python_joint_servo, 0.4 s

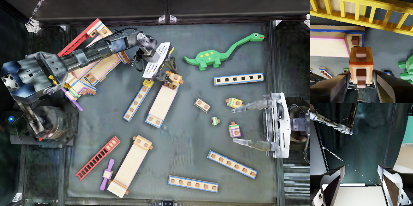R joints -1 -52 63 -2 -24 2, -7 -162 361, -2 98 20, -100 -2 0, 60. L joints 36 28 0 -47 58 -99, 175 -17 82, -40 -51 -76, 89 -43 -18, 31. Camera -6 5 862, 10 6 -99, 0 -100 -6
right.servo_j([-0.011, -0.908, 1.104, -0.026, -0.416, 0.036])
right.gripper.move(0.060)
left.servo_j([0.626, 0.491, 0.005, -0.817, 1.012, -1.729])
left.gripper.move(0.031)

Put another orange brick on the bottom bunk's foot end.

right.gripper.move(0.061)
left.servo_j([0.630, 0.496, 0.030, -0.830, 1.007, -1.708])
left.gripper.move(0.000)
